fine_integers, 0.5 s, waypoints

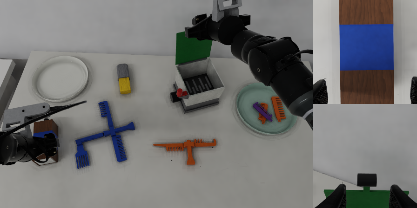R 569 -50 274, 80 30 -52, 36 -93 0, 41. L 288 353 70, 31 7 -95, 28 -96 2, 76. Camera 89 31 688, 50 4 -86, 7 -100 0
56902,-5013,27418,-25488,-4726,-14383,4109,28846,35348,7034,-30402,-4423,-5084,7571

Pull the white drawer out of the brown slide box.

56982,-4946,26827,-25596,-4767,-14234,4238,28478,35397,4443,-30421,-4167,-4524,7624
